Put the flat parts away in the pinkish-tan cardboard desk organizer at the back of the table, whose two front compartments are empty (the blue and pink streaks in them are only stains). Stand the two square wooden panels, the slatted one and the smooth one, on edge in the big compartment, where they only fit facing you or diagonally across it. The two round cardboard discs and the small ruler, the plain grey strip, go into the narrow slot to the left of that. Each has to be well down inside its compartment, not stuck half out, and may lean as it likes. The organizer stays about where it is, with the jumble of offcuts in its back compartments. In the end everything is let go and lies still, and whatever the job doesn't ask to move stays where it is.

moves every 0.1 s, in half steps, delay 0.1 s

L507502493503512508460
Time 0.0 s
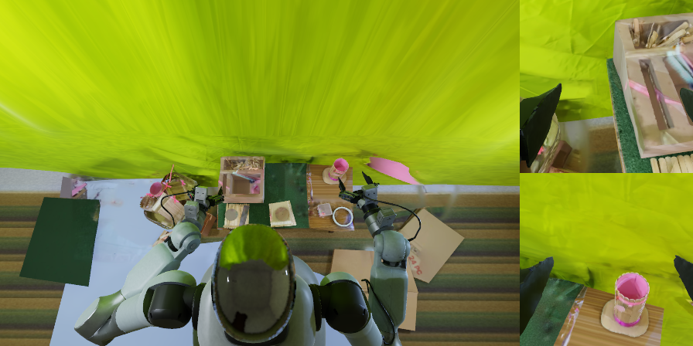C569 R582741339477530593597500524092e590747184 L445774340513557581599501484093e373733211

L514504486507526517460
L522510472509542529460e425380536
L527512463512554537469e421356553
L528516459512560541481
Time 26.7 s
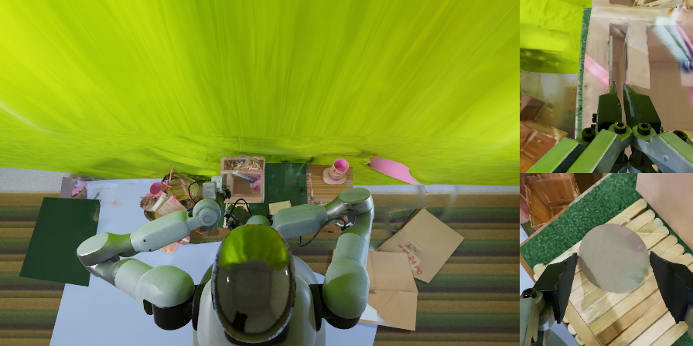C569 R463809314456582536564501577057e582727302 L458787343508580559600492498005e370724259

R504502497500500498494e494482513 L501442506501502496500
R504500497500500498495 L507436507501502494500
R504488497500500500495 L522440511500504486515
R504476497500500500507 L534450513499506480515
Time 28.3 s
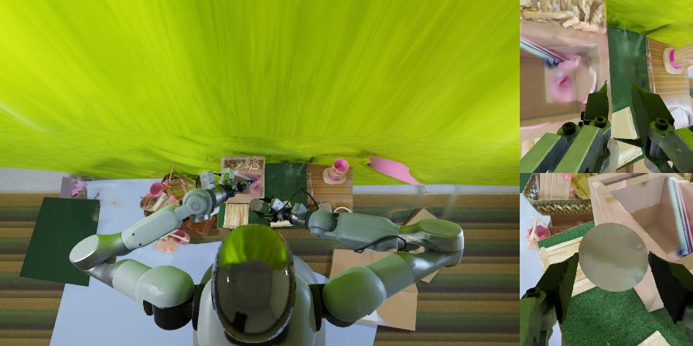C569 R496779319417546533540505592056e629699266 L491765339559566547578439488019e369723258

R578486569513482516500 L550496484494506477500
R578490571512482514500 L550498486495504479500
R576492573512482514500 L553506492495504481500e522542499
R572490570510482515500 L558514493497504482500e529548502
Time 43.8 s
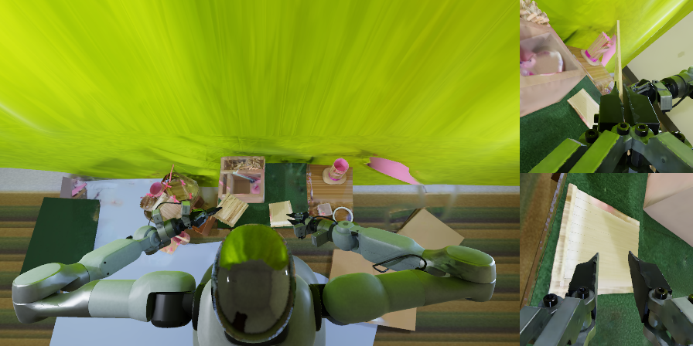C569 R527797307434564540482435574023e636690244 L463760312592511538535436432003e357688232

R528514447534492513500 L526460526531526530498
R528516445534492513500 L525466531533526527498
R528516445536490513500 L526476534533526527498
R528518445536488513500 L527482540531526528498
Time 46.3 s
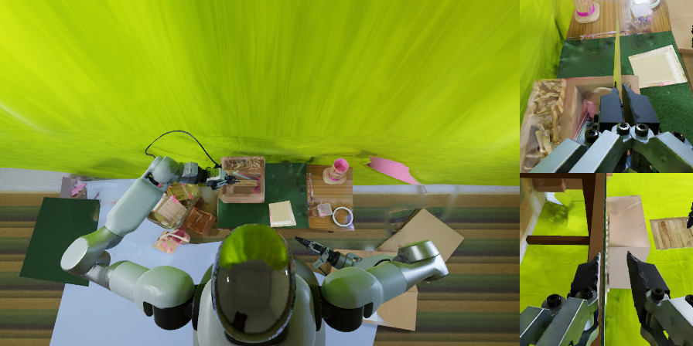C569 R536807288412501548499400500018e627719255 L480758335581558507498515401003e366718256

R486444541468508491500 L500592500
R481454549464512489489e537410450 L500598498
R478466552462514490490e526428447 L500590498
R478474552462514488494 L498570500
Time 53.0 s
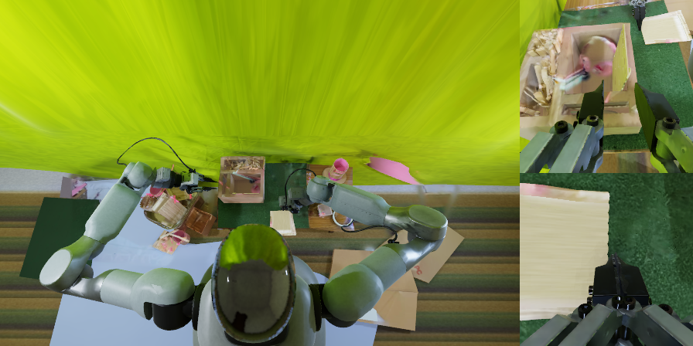C569 R522810319457590495491501600000e623704275 L454764333582557506498514401024e360708245

R502440500519496505500
R509440491536490511500
R512462462539488514524
R511484452539488516524
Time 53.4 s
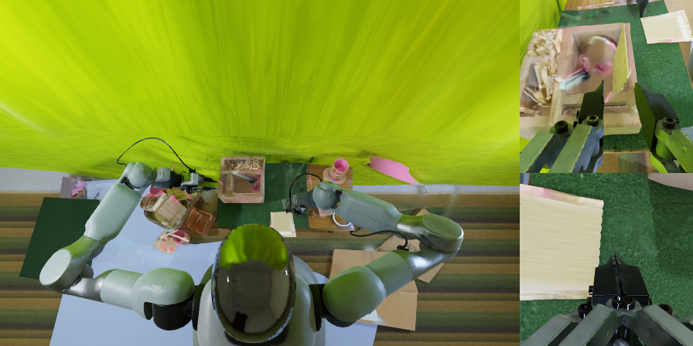C569 R523801320453588509488483598001e628700267 L454764333582557506498514401024e360708245

R513498441537488517520
R516498445539488516508
R516500447539488514500
R518502445537488515500
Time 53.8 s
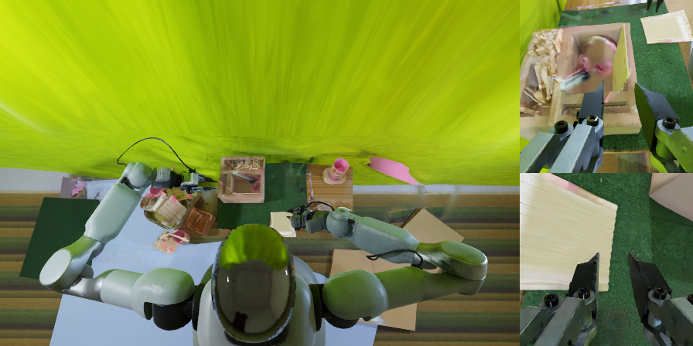C569 R527799311441574533482448584023e635694246 L454764333582557506498514401024e360708245

R516500447537488517500
R520504448537490515500
R525508452536492513500
R525508454537490515500
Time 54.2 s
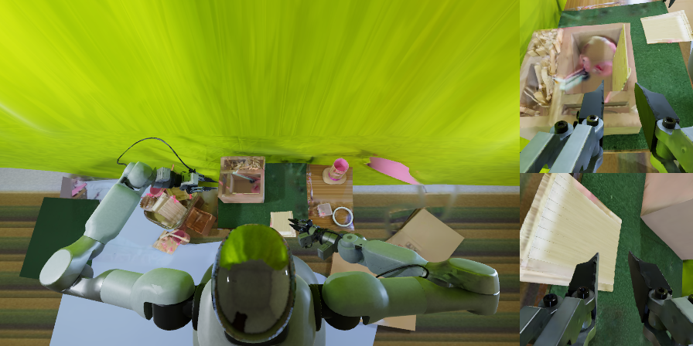C569 R529798302430554546483424562023e636691238 L454764333582557506498514401024e360708245

R527510453537490515500
R527512455538490512500
R525512456538490512500
R526514458538488512500
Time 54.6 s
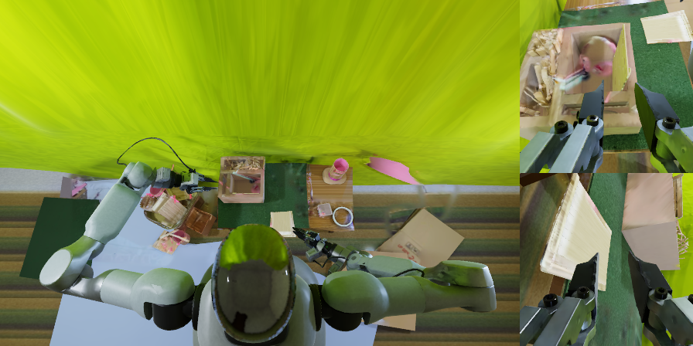C569 R533797293421530553489407536023e636696240 L454764333582557506498514401024e360708245

R528520459538488512500
R531524463540488512500
R525552480534486511500e472596527
R520576497530486510500e459612525
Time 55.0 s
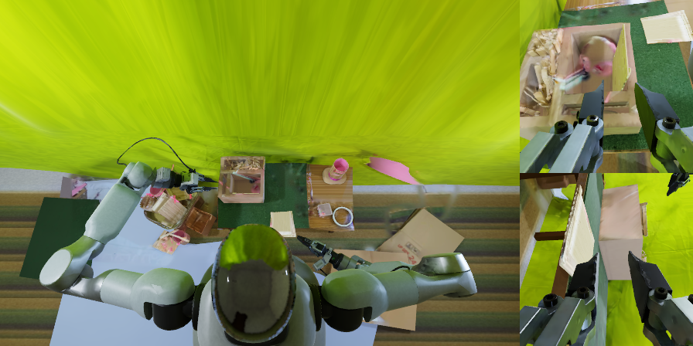C569 R538800286414506550497400508023e632709247 L454764333582557506498514401024e360708245

R499564518517492505500
R477548522506498499500
R482518517
R491504505
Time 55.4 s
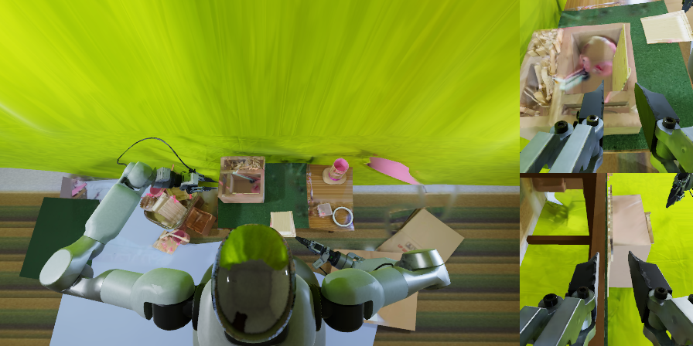C569 R535809289412500548500400500023e627722250 L454764333582557506498514401024e360708245

hold
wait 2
R487500506500504500500
R471500511500508500500
R450496516500508502500
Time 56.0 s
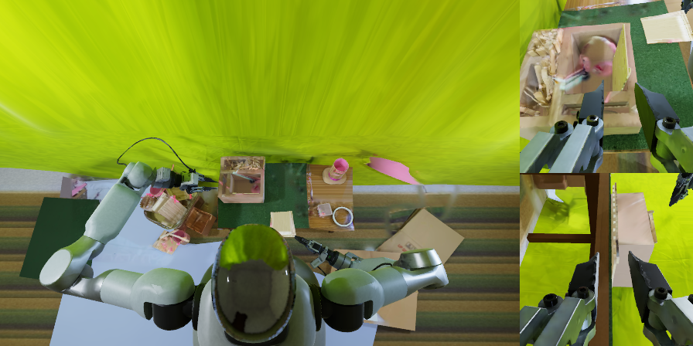C569 R535810290413501550499400500023e626723251 L454764333582557506498514401024e360708245

R443494521500508502500
R451492522500504502491e491518495
R462494518500502502491e495514493
R482496513500500502493
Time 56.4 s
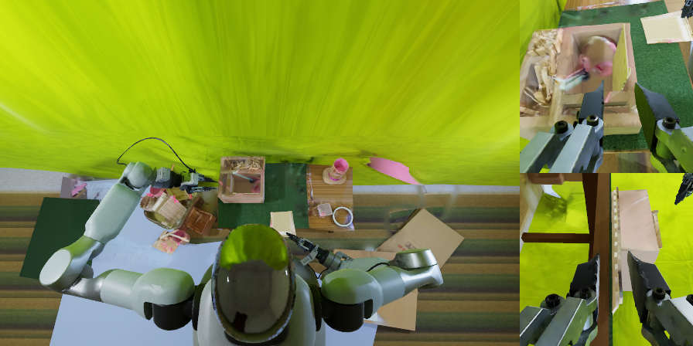C569 R525810294415501553499400500017e625726251 L454764333582557506498514401024e360708245

R490496504
R498498500500500502484
R498498502500500500485
R498498500500500500491
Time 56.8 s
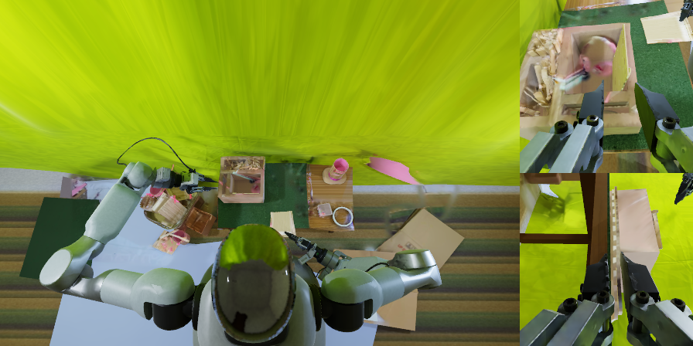C569 R524809295415500553500400500004e624727250 L454764333582557506498514401024e360708245

R498500500
hold
hold
R500484502
R500468500
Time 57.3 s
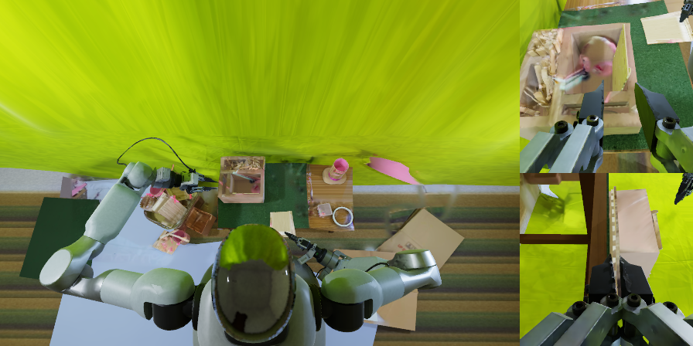C569 R524809294415501553500400501004e625726250 L454764333582557506498514401024e360708245

R498432502498500500497
R493408505496500503497
R481392511488500504497
R472392513480500503497
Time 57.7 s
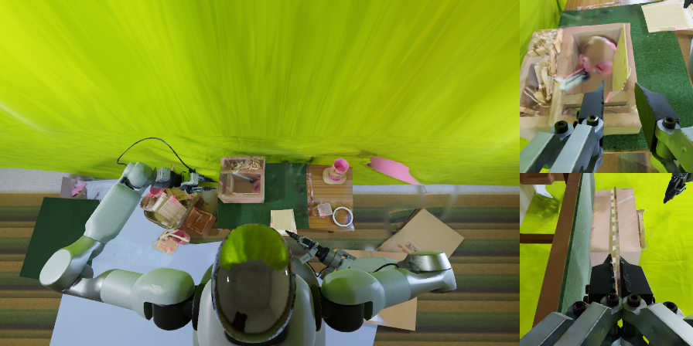C569 R523796295415505553498400506004e631714246 L454764333582557506498514401024e360708245

R462390516474500504497e529412455
R454392519468500505497e523418454
R450392520464500506497
R448392518464498504497
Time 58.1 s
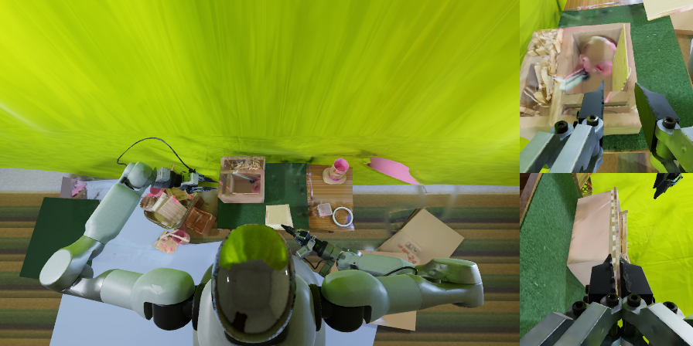C569 R516778298416518551498405530004e635698239 L454764333582557506498514401024e360708245

R447396524466498503497
R448400528466500503497
R448414532466500503497
R449424536468498503497
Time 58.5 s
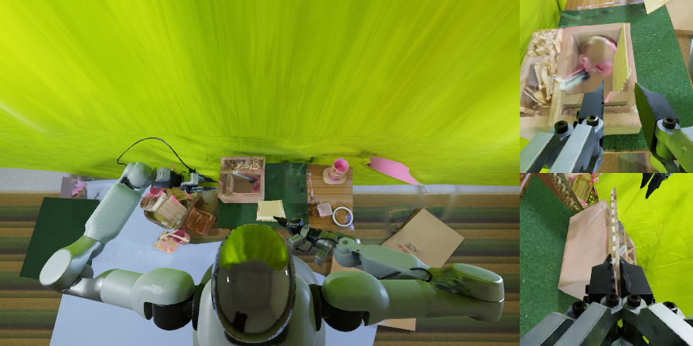C569 R508763304416532545499418557004e637690236 L454764333582557506498514401024e360708245

R450438544468498503497
R451446552468500501497
R453458560467500499497
R455464564468500501497
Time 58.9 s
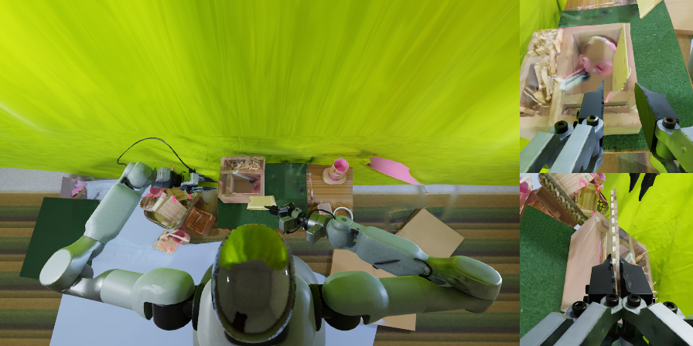C569 R498755312416543534499437578004e635695243 L454764333582557506498514401024e360708245

R458474571468500501497
R461480575467502499497e468556592
R462482579467504497497e460556593
R459482575465504499497
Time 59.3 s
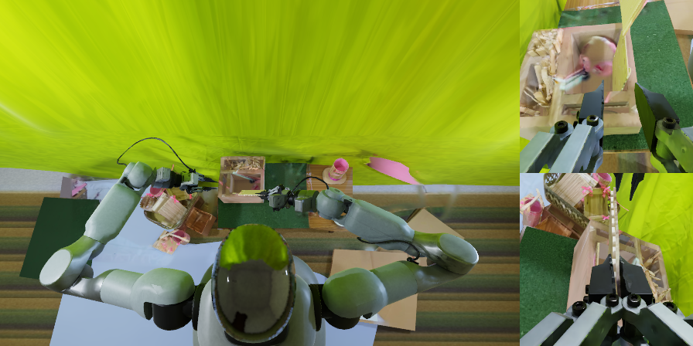C569 R490752325417551522500460592004e629703261 L454764333582557506498514401024e360708245

R461484573465502499497
R463482577465504499497
R473486563476504500497
R481488545484502500497
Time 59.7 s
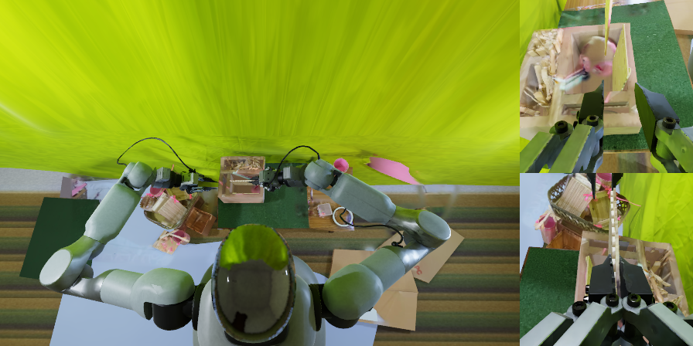C569 R483750337418556510501483598004e621709277 L454764333582557506498514401024e360708245

R492494524492502499497
R496494513
R498496502
R498496502
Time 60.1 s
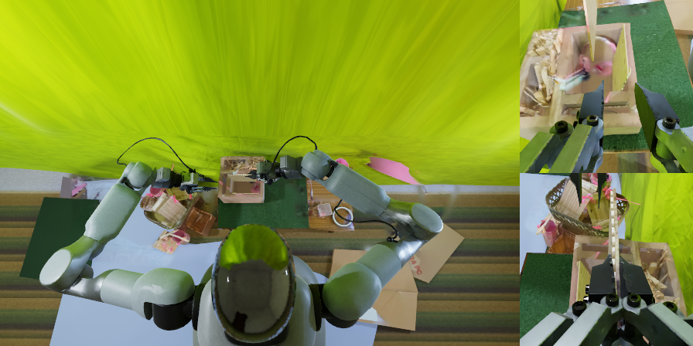C569 R482750340418557509501487599004e618709281 L454764333582557506498514401024e360708245

R498496502
R498496500
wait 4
R500518502
R501536504
R501570504
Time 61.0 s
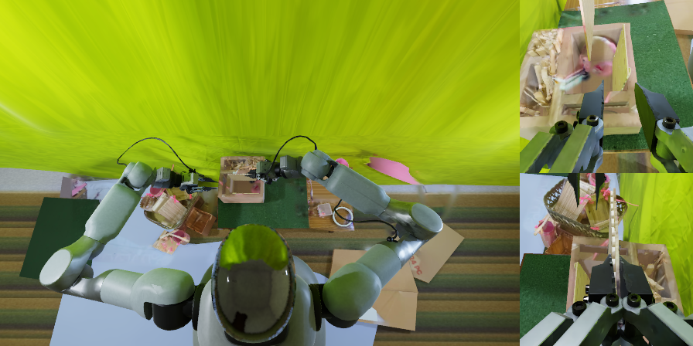C569 R482751341418556510501485599004e617710281 L454764333582557506498514401024e360708245

R501590504
R502600500
R504598497
R503594495
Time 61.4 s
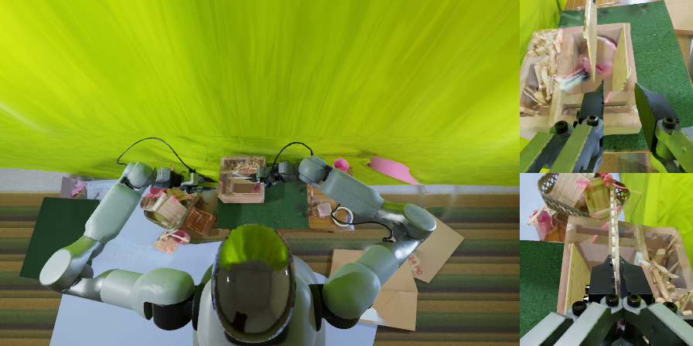C569 R482768342418556510501485599004e616716281 L454764333582557506498514401024e360708245

R503588495e486542490
R501572496e488538490
R501556496
R502532498
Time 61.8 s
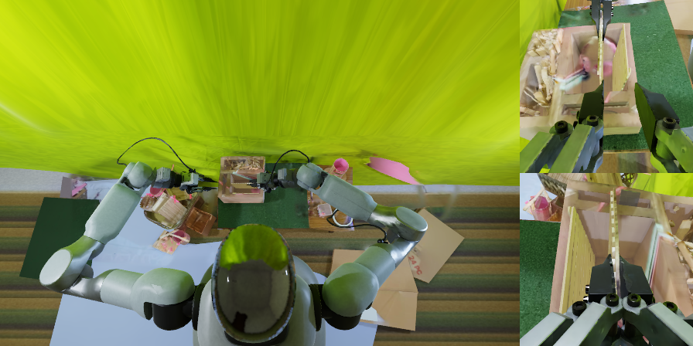C569 R482780341418556509501486599004e614721280 L454764333582557506498514401024e360708245

R502518498
R500508498500500500514
R499506496500500500508
R501508496498500500506
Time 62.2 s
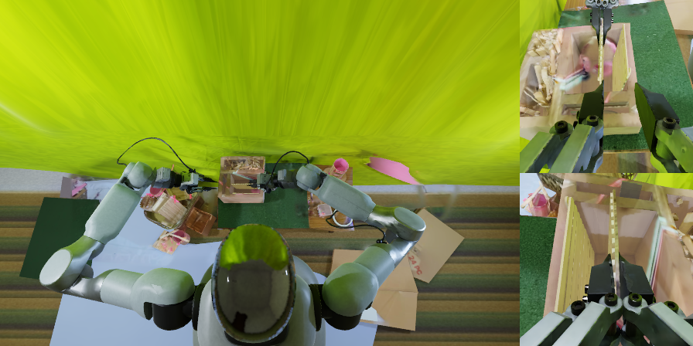C569 R482783342418556510502485599007e613722280 L454764333582557506498514401024e360708245

R501508494
R516492496
R528476496
R552448496
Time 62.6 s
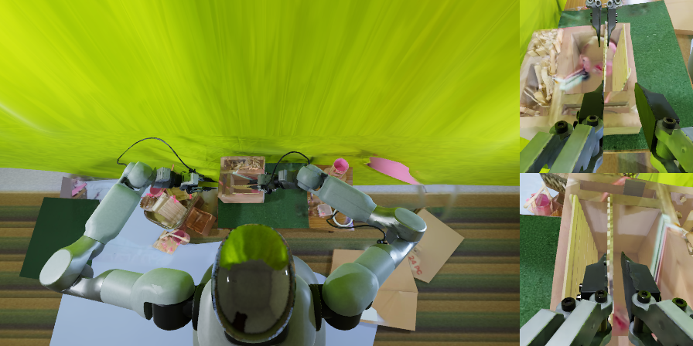C569 R484782340418557509502487599011e616720277 L454764333582557506498514401024e360708245

R566426496
R573414499504500499514
R568412497502500500514
R550430498502500500511e529474463
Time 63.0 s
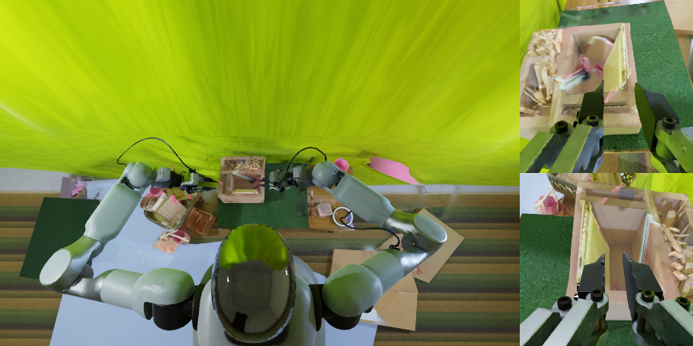C569 R496769339418556508501487599017e622713271 L454764333582557506498514401024e360708245

R536450500e518486471
R516476498
R508494499
hold
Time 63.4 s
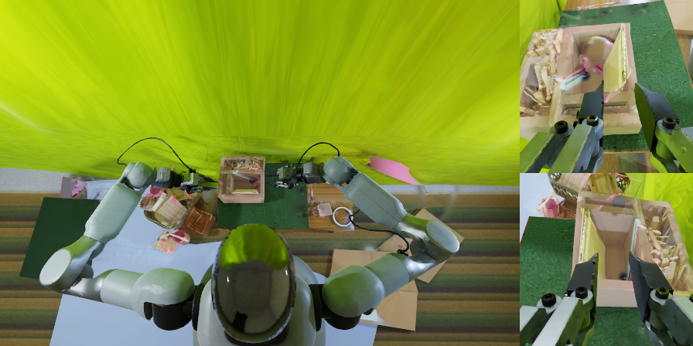C569 R502760339418556509501486599024e626710267 L454764333582557506498514401024e360708245

hold
hold
hold
hold
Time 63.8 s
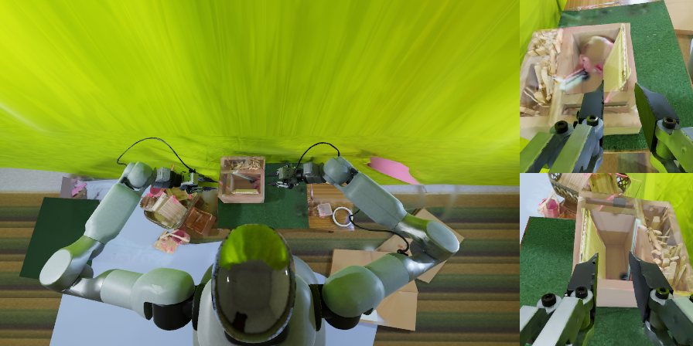C569 R502760339418556509501486599024e626710267 L454764333582557506498514401024e360708245

hold
hold
hold
hold
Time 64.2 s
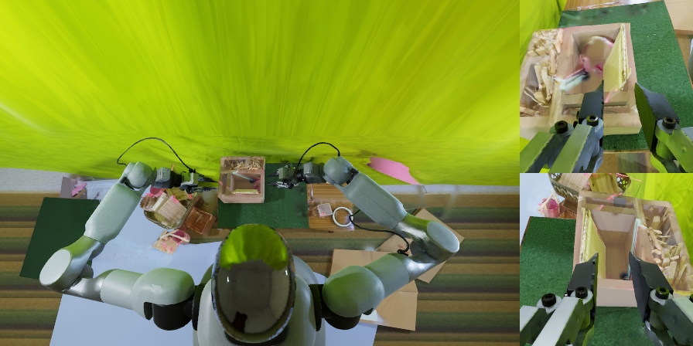C569 R502760339418556509501486599024e626710267 L454764333582557506498514401024e360708245

hold
hold
hold
hold
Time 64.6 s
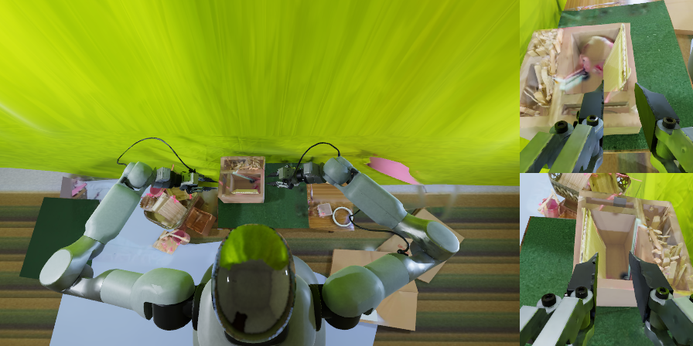C569 R502760339418556509501486599024e626710267 L454764333582557506498514401024e360708245

done
